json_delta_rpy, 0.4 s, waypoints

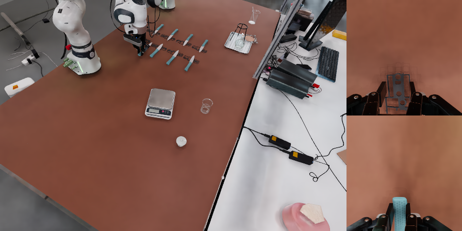R 205 -250 42, -9 7 -99, -100 -2 8, 23. L 68 -76 26, 0 -3 -100, -2 100 -3, 42. Camera 866 -1163 848, -21 55 -81, 88 46 8

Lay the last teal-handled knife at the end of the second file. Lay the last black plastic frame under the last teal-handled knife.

{"right": {"position": {"x": -4.6, "y": 2.3, "z": -0.1}, "rotation": {"roll": 0.1, "pitch": -0.4, "yaw": 0.4}, "grip": 0.00}, "left": {"position": {"x": 1.4, "y": 1.4, "z": -4.5}, "rotation": {"roll": 0.1, "pitch": 0.1, "yaw": -0.3}, "grip": 0.02}}
